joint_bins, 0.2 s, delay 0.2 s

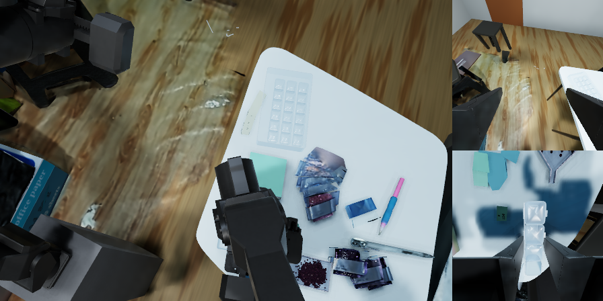R joints 39 91 50 -51 0 111, 187 -80 20, -3 -3 -100, -95 -29 4, 26. L joints 1 70 74 -44 -1 -1, 353 238 284, 76 2 -64, 4 -100 1, 86. Camera 134 -69 683, 29 15 -94, 44 -90 0

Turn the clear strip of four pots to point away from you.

128 126 129 125 128 121 57 128 128 128 128 128 128 255
